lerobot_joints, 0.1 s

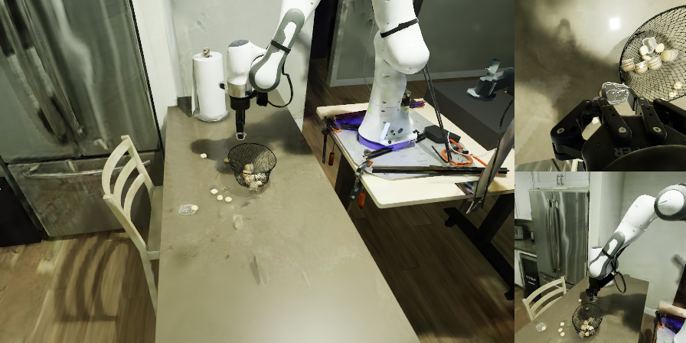R joints -5 24 -2 -129 5 154 0, 539 -68 148, 2 2 -100, 18 98 2, 39. Camera 658 1011 823, -13 -77 -62, -99 17 0
{"j1.pos": -4.8, "j2.pos": 24.2, "j3.pos": -2.3, "j4.pos": -128.8, "j5.pos": 4.7, "j6.pos": 153.8, "j7.pos": 0.0, "grip.pos": 44}

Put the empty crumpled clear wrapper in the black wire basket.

{"j1.pos": -0.2, "j2.pos": 21.5, "j3.pos": -2.9, "j4.pos": -131.6, "j5.pos": 2.5, "j6.pos": 152.9, "j7.pos": 5.8, "grip.pos": 0}
